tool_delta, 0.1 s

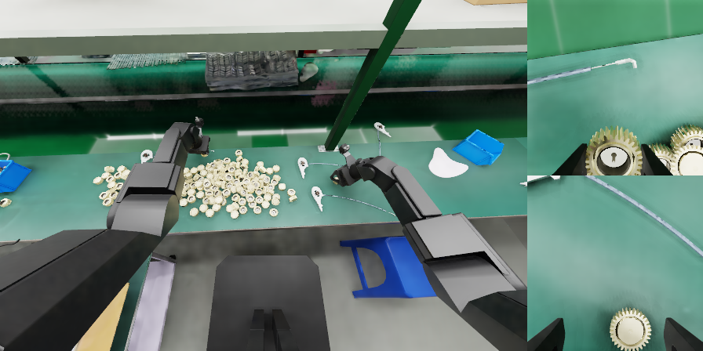R 304 588 342, -26 89 38, 85 2 52, 59. L -261 585 453, 4 97 24, 99 -2 -10, 30. Base. Camera 645, 0 87 50, 100 0 0

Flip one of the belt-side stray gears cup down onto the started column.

R506488487505511496501 L498514478490501498493 B500500500
